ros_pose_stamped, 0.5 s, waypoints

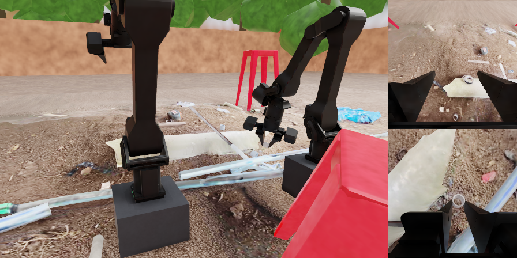R 255 -253 70, 39 -13 -91, -70 -68 -21, 18. L 355 250 378, 76 0 -64, 0 -100 -1, 86. Camera -484 335 372, 90 -36 -26, -37 -93 0
right_pose: {position: {x: 0.2553, y: -0.2532, z: 0.0705}, orientation: {x: -0.893, y: 0.397, z: -0.212, w: 0.021}}
right_gripper: {position: 0.0179}
left_pose: {position: {x: 0.3553, y: 0.2498, z: 0.3776}, orientation: {x: -0.907, y: 0.001, z: -0.421, w: 0.003}}
left_gripper: {position: 0.0859}

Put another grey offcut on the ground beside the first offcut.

right_pose: {position: {x: 0.2557, y: -0.2545, z: 0.0675}, orientation: {x: -0.892, y: 0.399, z: -0.212, w: 0.022}}
right_gripper: {position: 0.0000}
left_pose: {position: {x: 0.3553, y: 0.2498, z: 0.3777}, orientation: {x: -0.907, y: 0.001, z: -0.422, w: 0.003}}
left_gripper: {position: 0.0860}
